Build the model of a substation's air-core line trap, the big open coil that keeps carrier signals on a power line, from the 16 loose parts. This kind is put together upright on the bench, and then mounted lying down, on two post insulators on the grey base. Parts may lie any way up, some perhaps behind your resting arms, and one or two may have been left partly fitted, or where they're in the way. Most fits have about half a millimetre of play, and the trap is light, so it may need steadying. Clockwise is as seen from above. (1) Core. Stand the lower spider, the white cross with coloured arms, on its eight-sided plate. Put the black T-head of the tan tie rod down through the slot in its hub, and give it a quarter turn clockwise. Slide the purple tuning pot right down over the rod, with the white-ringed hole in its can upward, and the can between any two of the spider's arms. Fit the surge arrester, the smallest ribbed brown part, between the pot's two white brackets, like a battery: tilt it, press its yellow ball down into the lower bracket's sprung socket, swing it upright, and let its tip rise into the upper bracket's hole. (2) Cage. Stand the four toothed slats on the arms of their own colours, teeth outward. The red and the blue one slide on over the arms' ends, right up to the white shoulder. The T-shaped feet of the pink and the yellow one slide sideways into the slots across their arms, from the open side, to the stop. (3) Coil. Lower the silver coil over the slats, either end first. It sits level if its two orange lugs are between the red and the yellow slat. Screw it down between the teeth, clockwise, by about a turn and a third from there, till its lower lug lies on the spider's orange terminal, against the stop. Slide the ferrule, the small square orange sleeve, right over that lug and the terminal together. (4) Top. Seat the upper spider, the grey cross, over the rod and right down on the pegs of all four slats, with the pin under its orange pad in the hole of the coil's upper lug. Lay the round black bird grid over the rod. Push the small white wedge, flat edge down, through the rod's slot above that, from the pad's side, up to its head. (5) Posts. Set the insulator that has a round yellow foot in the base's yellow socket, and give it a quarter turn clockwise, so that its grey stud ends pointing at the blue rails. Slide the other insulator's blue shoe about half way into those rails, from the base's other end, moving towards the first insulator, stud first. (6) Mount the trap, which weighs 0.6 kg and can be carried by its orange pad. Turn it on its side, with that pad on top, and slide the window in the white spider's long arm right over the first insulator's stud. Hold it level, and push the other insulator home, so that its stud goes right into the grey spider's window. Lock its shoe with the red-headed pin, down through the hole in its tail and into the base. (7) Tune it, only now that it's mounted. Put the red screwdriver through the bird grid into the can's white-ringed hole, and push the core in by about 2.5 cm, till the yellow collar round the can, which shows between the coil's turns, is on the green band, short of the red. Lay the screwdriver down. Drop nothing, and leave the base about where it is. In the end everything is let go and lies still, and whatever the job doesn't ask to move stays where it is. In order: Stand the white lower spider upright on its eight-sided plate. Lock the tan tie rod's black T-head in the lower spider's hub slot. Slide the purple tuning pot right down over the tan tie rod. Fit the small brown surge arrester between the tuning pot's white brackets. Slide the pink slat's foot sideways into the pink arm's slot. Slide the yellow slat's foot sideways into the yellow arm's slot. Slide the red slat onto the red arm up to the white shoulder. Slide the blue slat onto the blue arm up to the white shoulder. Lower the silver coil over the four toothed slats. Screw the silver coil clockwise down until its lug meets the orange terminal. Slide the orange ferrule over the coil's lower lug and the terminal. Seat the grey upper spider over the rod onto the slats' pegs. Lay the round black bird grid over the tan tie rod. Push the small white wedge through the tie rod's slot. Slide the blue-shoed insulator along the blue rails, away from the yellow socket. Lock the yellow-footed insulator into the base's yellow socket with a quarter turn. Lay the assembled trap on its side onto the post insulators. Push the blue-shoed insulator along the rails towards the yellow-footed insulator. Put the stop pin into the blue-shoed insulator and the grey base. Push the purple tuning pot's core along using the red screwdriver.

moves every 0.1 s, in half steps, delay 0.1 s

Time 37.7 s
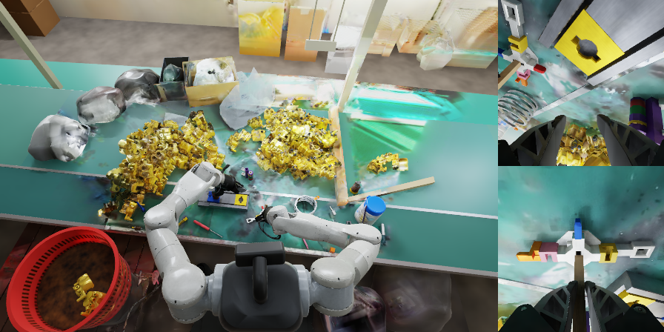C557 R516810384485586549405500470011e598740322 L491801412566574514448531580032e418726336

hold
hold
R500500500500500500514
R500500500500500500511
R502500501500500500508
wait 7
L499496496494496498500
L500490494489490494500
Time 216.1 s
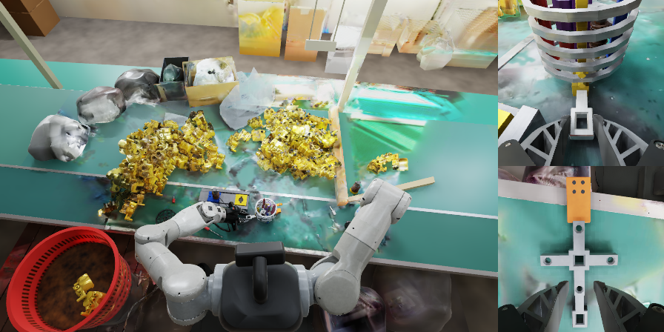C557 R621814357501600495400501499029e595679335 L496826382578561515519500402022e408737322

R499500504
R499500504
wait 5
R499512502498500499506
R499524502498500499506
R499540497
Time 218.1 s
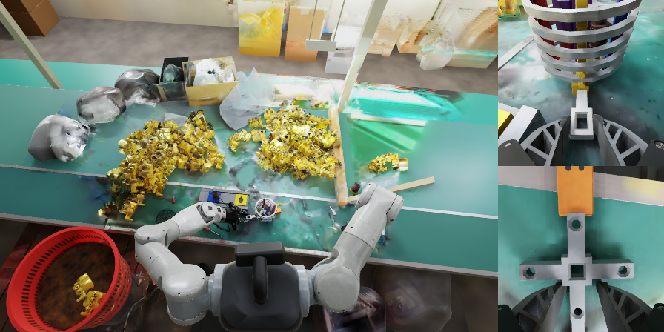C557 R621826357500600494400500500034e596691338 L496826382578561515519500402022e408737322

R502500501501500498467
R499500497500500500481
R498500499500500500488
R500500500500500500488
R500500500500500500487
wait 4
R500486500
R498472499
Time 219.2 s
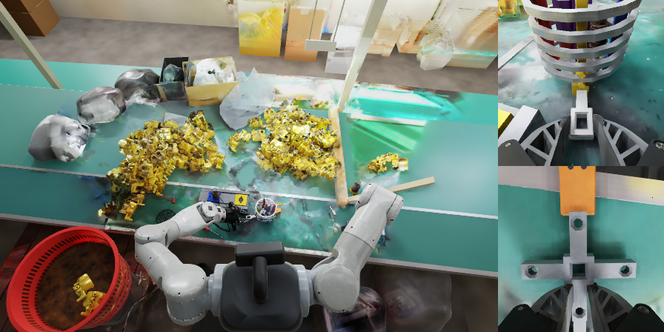C557 R621826357501600494400500500014e595689338 L496826382578561515519500402022e408737322

R477454507500492500490
R456444513499484502490
R420442524501470503490
R394444526501458503490
R376448530503448503490
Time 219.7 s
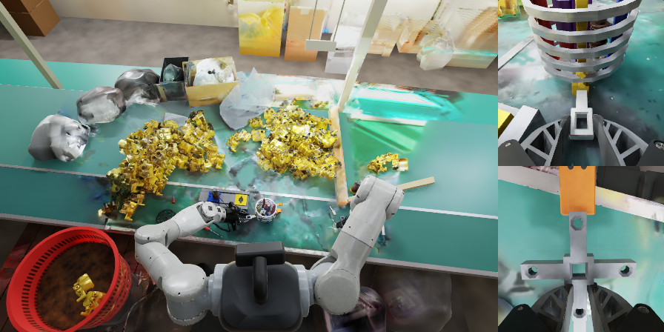C557 R609814360501600494401500484014e589678338 L496826382578561515519500402022e408737322

R373450533503442503490
R372452531501440503490
R371454532503438503490
R371456532503434505490
R371458532501434503490
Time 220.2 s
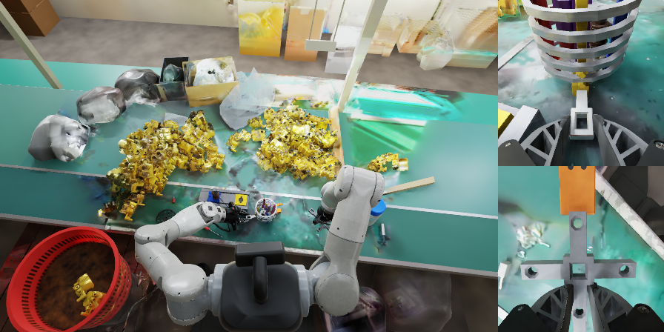C557 R577802368501600496424498435014e570665340 L496826382578561515519500402022e408737322

R370458534503434503490
R371458532503434503490
R372458535504436501490
R369458538504438501490
R369462538504442501490
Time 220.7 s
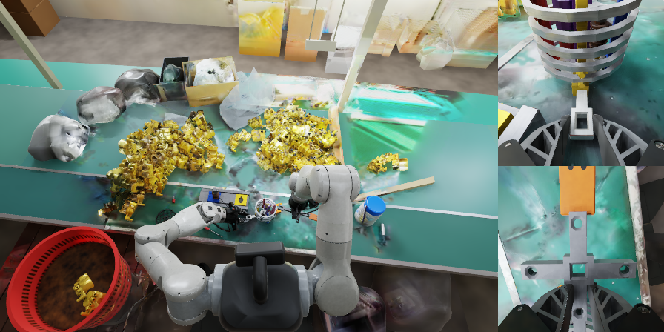C557 R544791376501600498474498403014e551659338 L496826382578561515519500402022e408737322

R371464537504446501490
R385470533504456501490
R396476533504464501490
R425500523502476501490
R444518517501486503490
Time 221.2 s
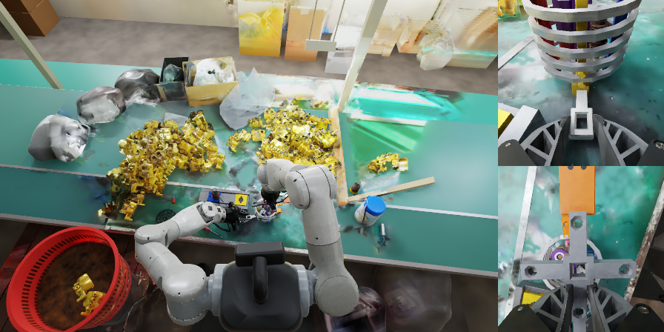C557 R515784384500600500515500401014e537660337 L496826382578561515519500402022e408737322

R473526506
R491522503
R499512502e517512512
R501504503e516506510
R497500503
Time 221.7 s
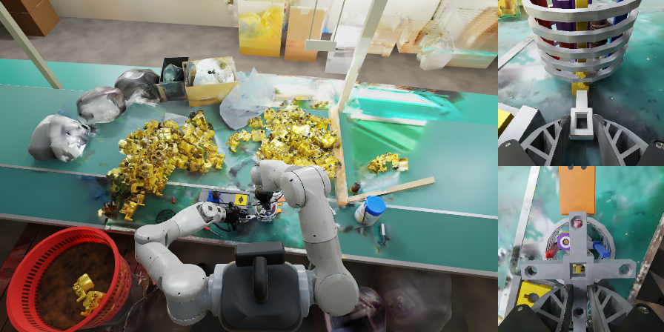C557 R510789385500600500519500402014e535665339 L496826382578561515519500402022e408737322

hold
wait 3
R497508501501502498490
R497516501
R498520499
R499518502
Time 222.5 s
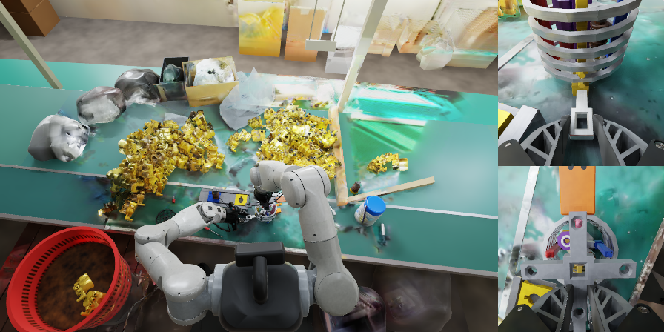C557 R509791385500600500518500402014e535666341 L496826382578561515519500402022e408737322

R501516503e513514513
R502516501e517514512
R498520499
R500524500
R502524501
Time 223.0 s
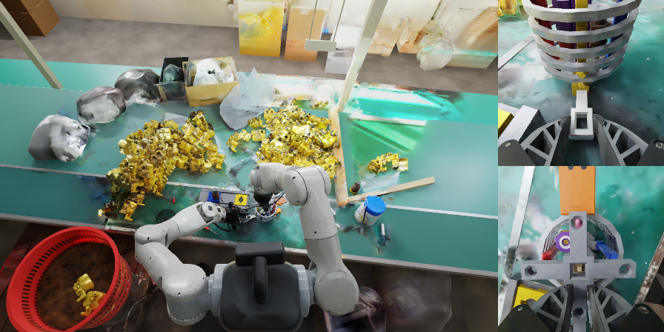C557 R509795385500600500518500402014e537670343 L496826382578561515519500402022e408737322

R502524501
R502518501
R502512501
R502510501e513508506
R502510501e515510507
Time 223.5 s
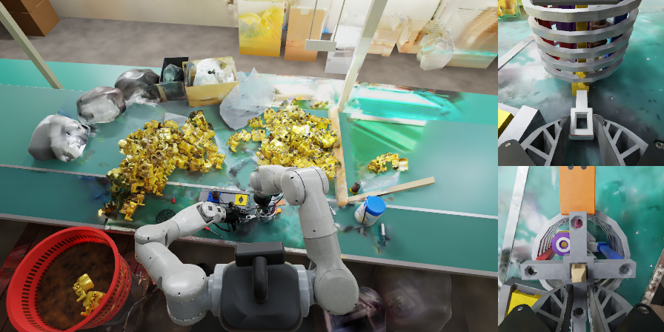C557 R509800385500600500518500402014e536673345 L496826382578561515519500402022e408737322

R500510500
R500508500
R500508500
R499506502
R501504503
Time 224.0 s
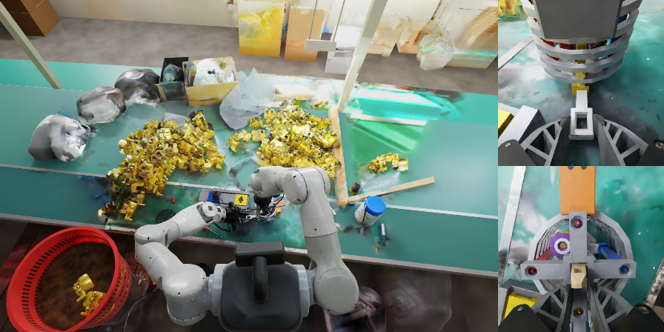C557 R509802385500600500518500402014e538675346 L496826382578561515519500402022e408737322

R503504499
R501504498
R501504498
R501504498
R501504498
R501504498
R501504498
R501504498
R501504496
R501504496
R501504498
R501504498
R501504496501500498514 L500500500500500500514
R501504496501500498511 L500500500500500500512
R501502496500500500508 L500500500500500500509
L503494503
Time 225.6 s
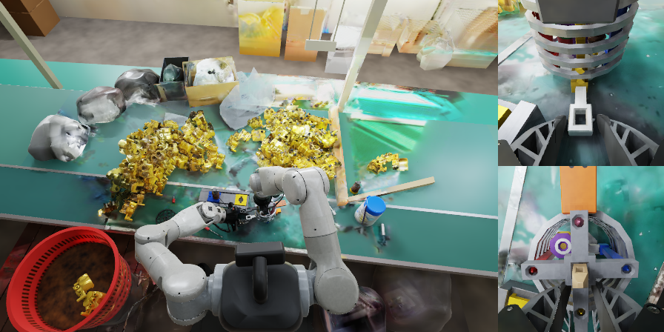C557 R509802385501600501518501402024e538675346 L495826381577562515519500402032e408737322

L503494503
L503494503
L503496503
L501496503
L501496503
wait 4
R500488500 L492490497
R500476500 L482482496
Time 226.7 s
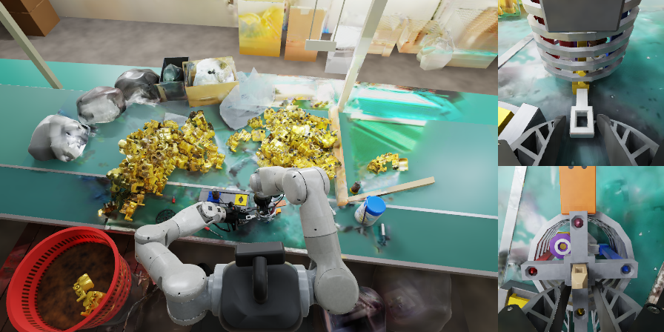C557 R510802385501600501518501402024e538675346 L495826382578561515519500402032e407736321

R498464499500504500500 L453470497501500504500
R499460497502506501500 L432460494499500508500
R501466496504522506500 L402464497496500518500
R502472494508538509500 L384470495494500525500
R510480484509554511500 L373474501494498532500
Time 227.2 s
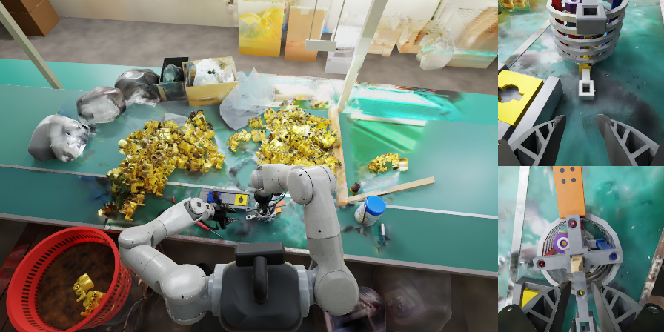C557 R510794385498600504505504400024e542668343 L477818381571569514519499402032e398727316

R511484474509566516500 L374478500491498533500
R515492467508570520500 L374480500492498535500
R516498465508568522500 L370482503492496537500
R516500465504568525500 L373482501492496537500
R513500467503570528500 L370484505494496538500
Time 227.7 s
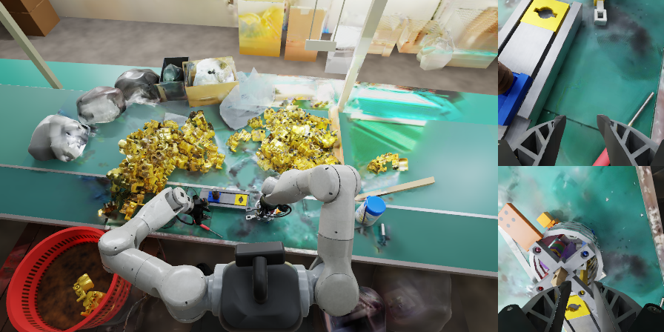C557 R513791380487598517444508417024e557663341 L444812381546589508522498402032e391716311

R513500468501568530500 L368486502492496535500
R513502467499566529500 L368486502492496535500
R512502470497568533500 L368488504492496535500
R513504468497568535500 L370490505494496532500
R513506468494566536500 L380498504495496526500
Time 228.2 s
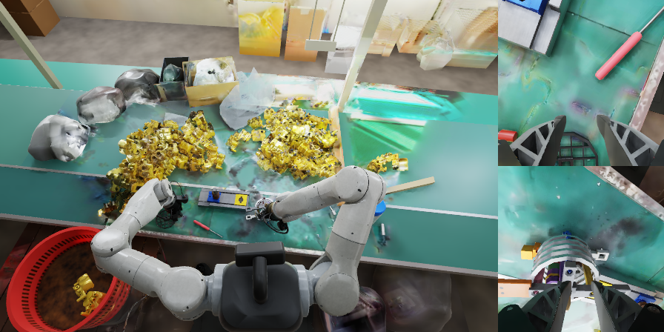C557 R517790374476592531406486469024e575667339 L410809381515599503525499403032e389710309

R511506468491564539500 L394502500497496522500
R510506470490562543500 L426518500497498514500
R510510470490560543500 L451530500497500508500
R512514470487560544500 L473534497
R510516472487560546500 L489528496
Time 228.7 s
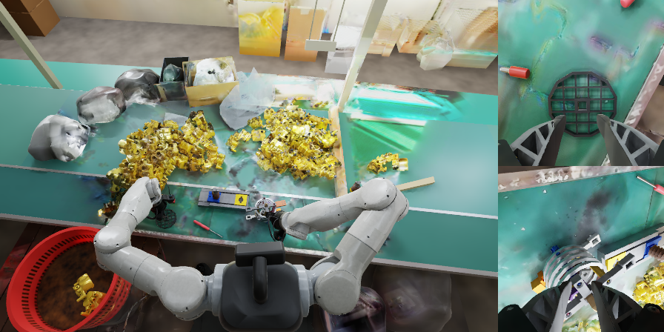C557 R520791368465583543417451526024e596681334 L390812382501600500526500403032e390710311

R511518474486558548500 L499516497
R509522473483556551500 L499508497
R510526478480554552500 L499504497
R511528479480552552500 L499504497
R513532481480550552500 L499504497
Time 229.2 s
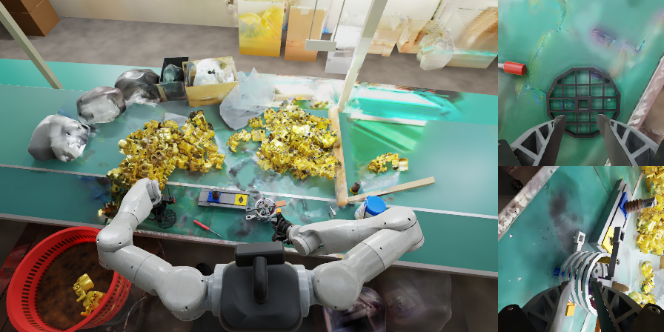C557 R522795363454570554472430566024e613702320 L389814382501600500526500404032e391711312

R513534481478548552500 L499504497
R514532484480542548500
R511530485482536542500
R511528487485526533500
R508524490487520525500
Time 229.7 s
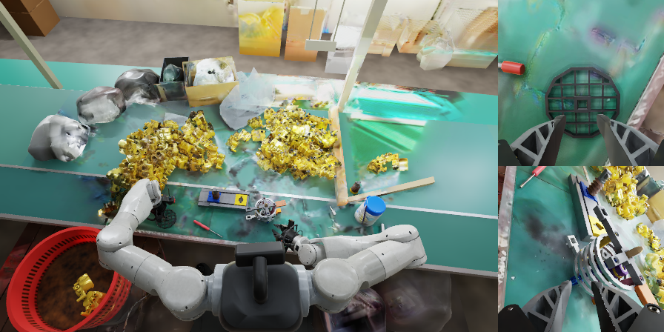C557 R524802359447558562529444577024e617713311 L389814382501600500526500404032e391711312

R508518494492514516500
R504512495496508511500
R503506499498504506500
hold
hold
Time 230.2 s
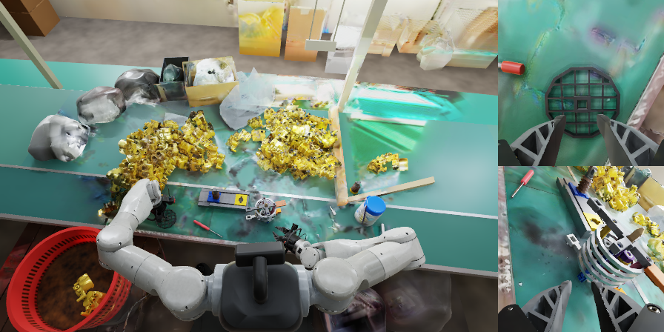C557 R526805358446555564543452577024e617715311 L389814382501600500526500404032e391711312

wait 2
L500512500
L503524499
L501538496500498500500
L501548498
L499542497
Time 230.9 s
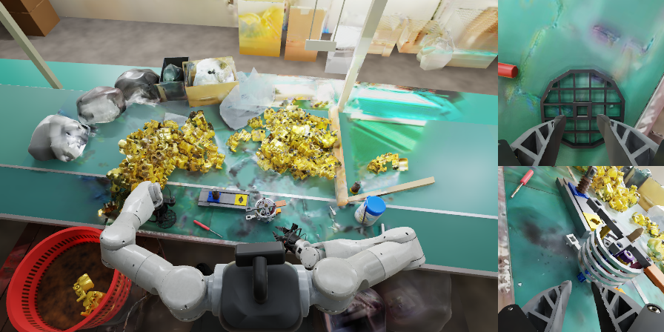C557 R526805358446555564543452577024e617715311 L390820382501600501527500404032e392714314

L498530499
L497518501
L500514500
L500506500
hold
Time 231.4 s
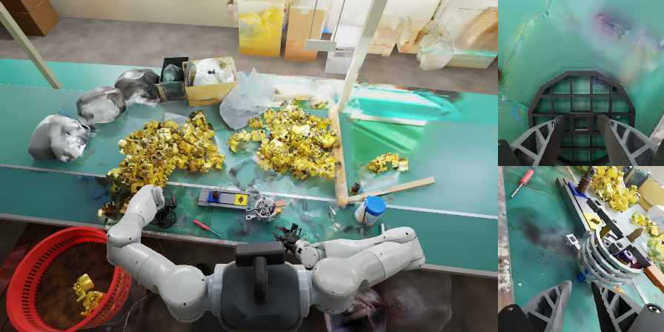C557 R526805358446555564543452577024e617715311 L389827381500600500527500404032e394717316

hold
hold
L499498502502500501468
L499498502502500501468
L498498499500500500479
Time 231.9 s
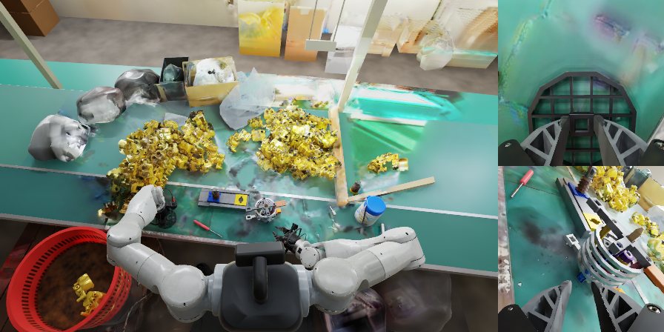C557 R526805358446555564543452577024e617715311 L390827381500600501527500404022e394717316

L499498502500500500479
L499498502500500500479
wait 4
L500488500
L500474500
L523458499500504500490
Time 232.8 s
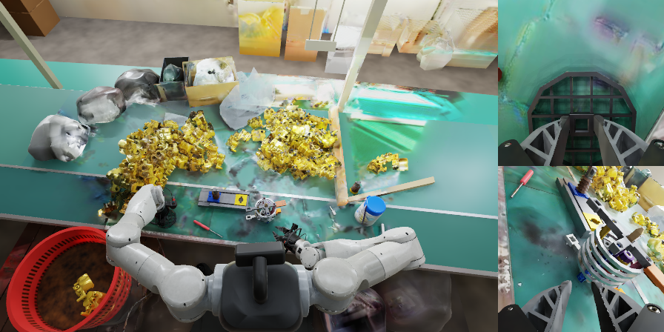C557 R526805358446555564543452577024e617715311 L390825382501600500527500404022e394716316

L546448501500512500490
L586448502500526500490
L611452502500534500490
L630454502501544498490
L630456502500548500490
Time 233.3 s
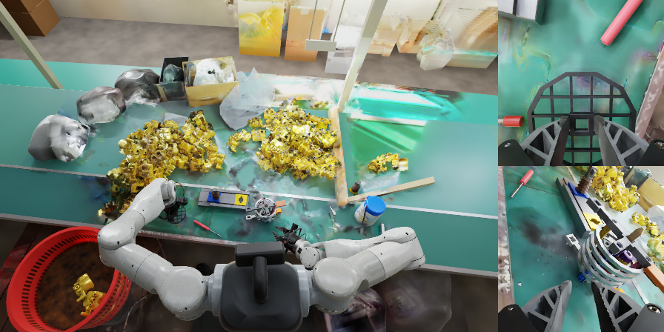C557 R526805358446555564543452577024e617715311 L408812383500600501507501400022e393710315

L631460500498550499490
L628462501498552499490
L628462501500554500490
L628462501500554500490
L628462501500556500490
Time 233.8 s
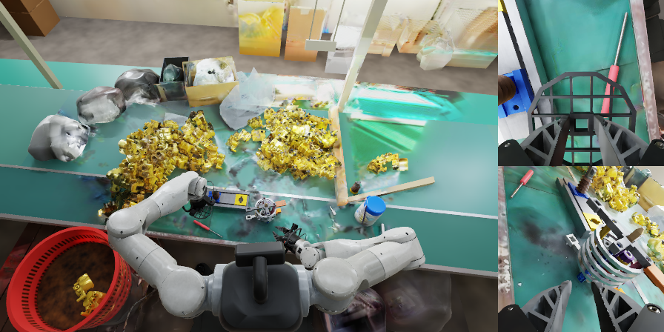C557 R526805358446555564543452577024e617715311 L442801384500600500460500408022e400705325

L628462503500556500490
L628462503500554500490
L625464504500554500490
L625464506500552500490
L624466508500548500490
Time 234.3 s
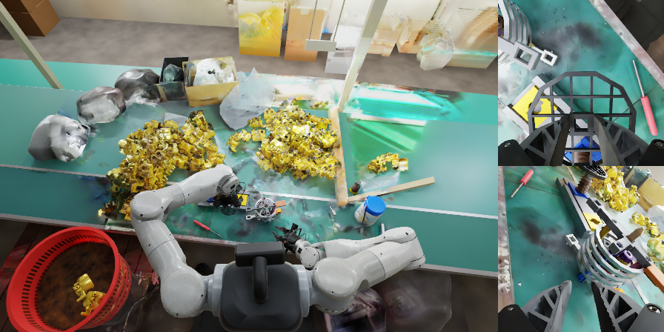C557 R526805358446555564543452577024e617715311 L476792384500600500420500440022e417701338

L624466508501544498490
L623468505501542498490e601474532
L610476505500534500490e599474525
L596482509502528501490
L567504508500516500490
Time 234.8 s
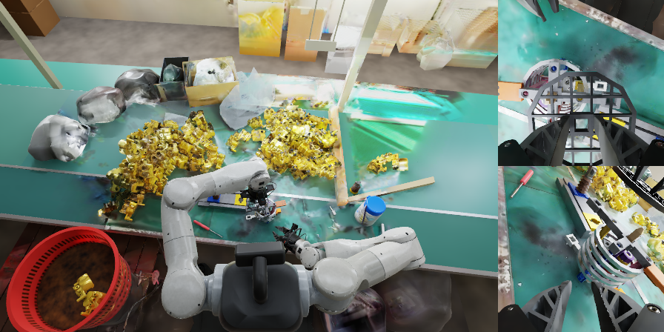C557 R526805358446555564543452577024e617715311 L507784385501600500403501475022e440696347

L551520505500508500490
L523528501
L506526500
L496518501e506496500
L499508497e506490500
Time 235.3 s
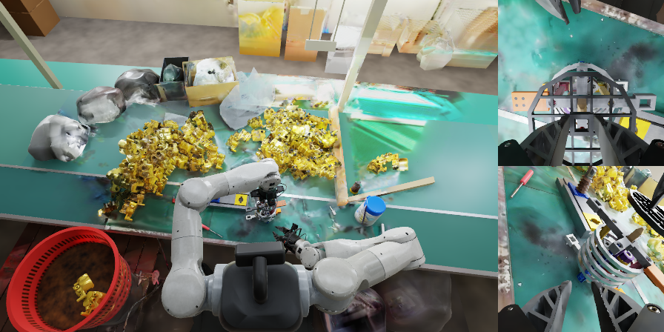C557 R526805358446555564543452577024e617715311 L516788386501600500402501481022e450699348

hold
hold
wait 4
L501510498
L501518496500498500490
L501520496
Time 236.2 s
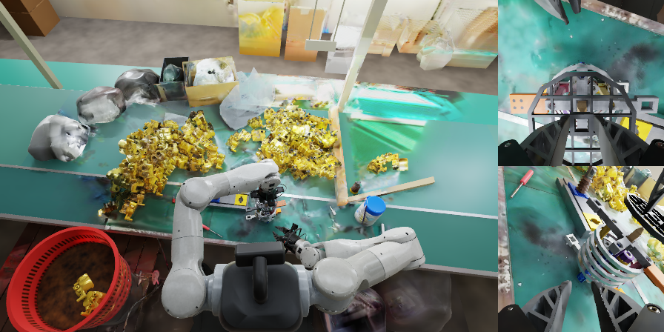C557 R526805358446555564543452577024e617715311 L516789386501600500402501481022e450698348

L501518498
L500514500
L497512501
L499510502
L497512501
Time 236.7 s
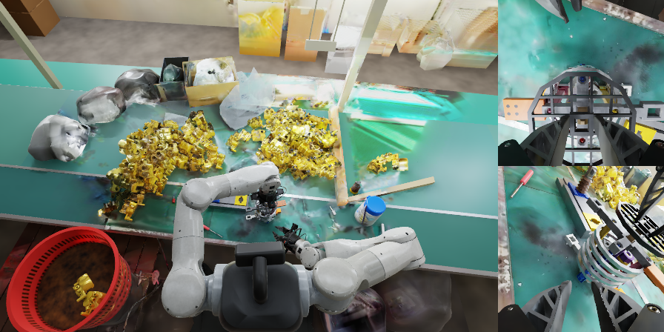C557 R526805358446555564543452577024e617715311 L516792386501600500402501480022e451700348

L498518499
L498524499
L500522500
L499518502
L499512502
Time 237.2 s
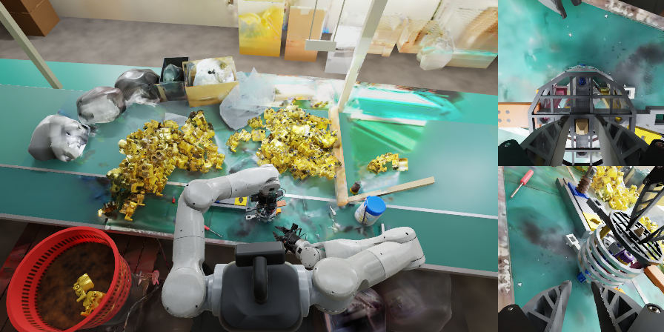C557 R526805358446555564543452577024e617715311 L516796386501600500402501480022e452702348

L498510499
L500506500
hold
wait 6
L500500500500500500514
L500500500500500500507
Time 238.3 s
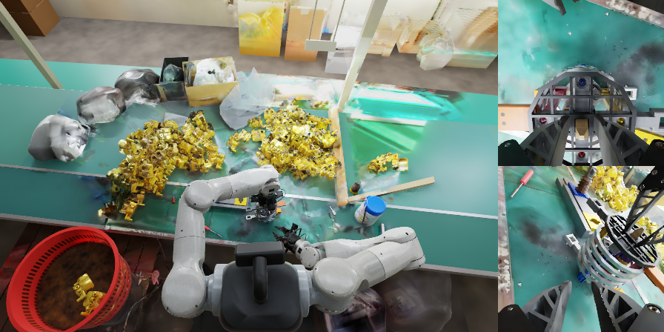C557 R526805358446555564543452577024e617715311 L516798386501600500402501480023e452703348

hold
hold
hold
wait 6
Re490486524
Re479474550
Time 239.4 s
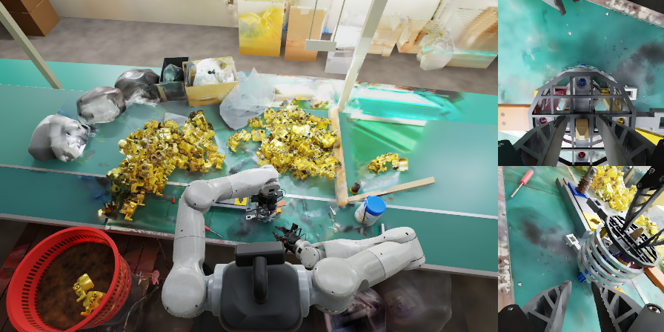C557 R526805358446555564543452577024e616715312 L516798386501600500402501480029e452703348

Re472470558
Re467468561
R505498504e459466564
R509498505
R511500506
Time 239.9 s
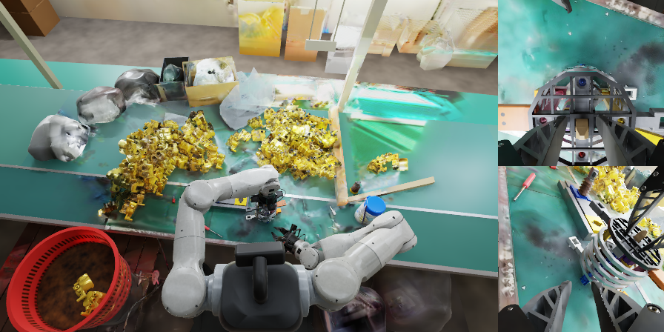C557 R524805357445554563543453577024e611711323 L516798386501600500402501480029e452703348

R509500505
R507500504
R506500502
R504500501
hold
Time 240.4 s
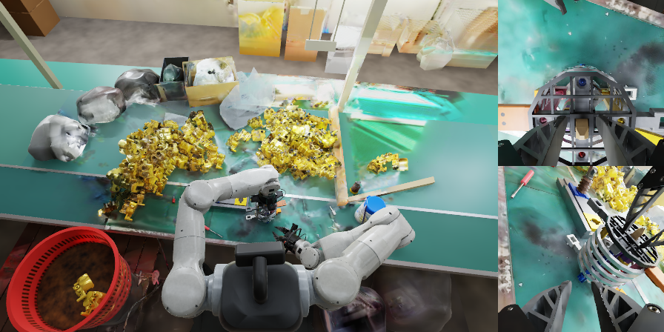C557 R525805358446555564543452577024e609709325 L516798386501600500402501480029e452703348

hold
R511500506500496494509 L500486500
R522498510502494488509 L498472499
R546496520506484475505 L498454499502494494500
R564498524506476464500 L496446499505488491500
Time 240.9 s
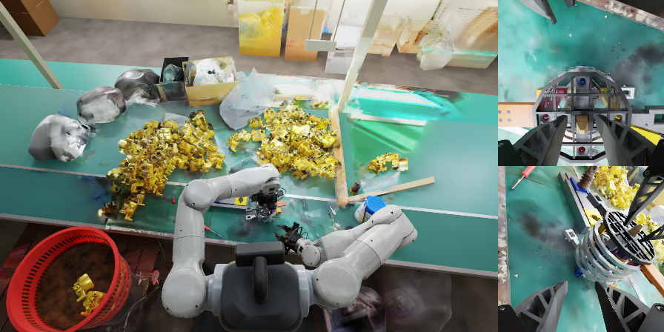C557 R529805359447558562535449578032e609704325 L516795386501600500402501479029e449701348

R585496537510468453500 L482456477509470480500
R592496541510460444500 L473472455513456467500
R593494544511454442500 L460488436510450457500
R587494542508450444500 L463496428508446452500
R588496540505448447500 L463516428503444448500
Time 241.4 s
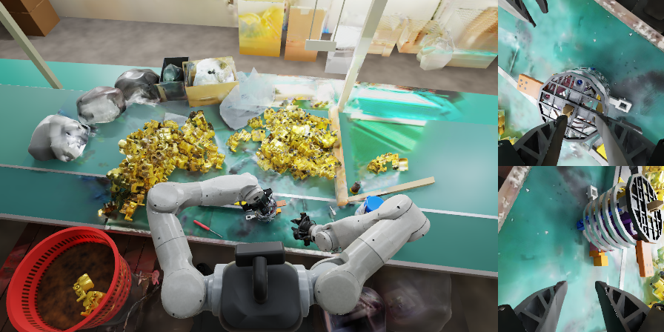C557 R549805366457577548480440578032e606685325 L509787379526595516421530446029e424700341

R585496537504444451500 L471526431498446442500
R585498537501442452500 L473546442493448441500
R583498534499442453500 L479558455489452439500
R583498536496440456500 L484564465485458444500
R583500534493438459500 L486564474486464449500
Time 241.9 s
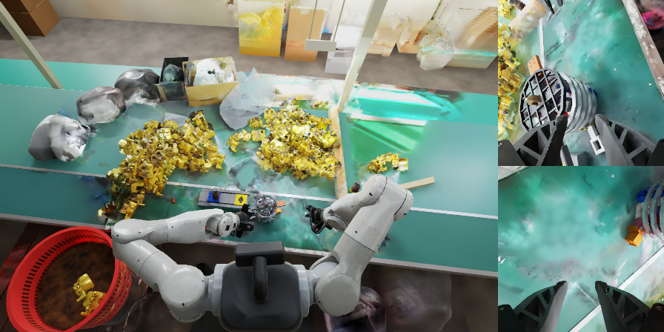C557 R569805374473592529422461549032e589671334 L503796367560572535480555419029e397719319

R587504536491436463500 L485556482489472458500
R589504536489434465500 L482552485487478468500
R591506537487438470500 L488536492491486478500
R587506536486442474500 L489528494494490487500
R582512532486450478500 L494514498497496495500
